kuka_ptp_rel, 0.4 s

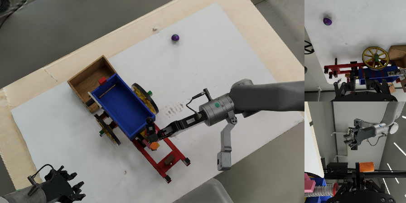R joints 52 60 -95 -96 -54 -27 -44, 336 -29 222, 12 99 1, -8 0 100, 7. L joints -110 69 129 -114 129 -26 42, 349 187 194, 9 -50 -86, 99 17 0, 21. Camera 189 64 1038, 27 -16 -95, -51 -86 0

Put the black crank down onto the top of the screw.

R: PTP_REL {A1 -0.51, A2 -0.85, A3 -0.25, A4 1.32, A5 -0.62, A6 0.30, A7 -0.81}
R: GRIP(0.0)
L: GRIP(20.0)
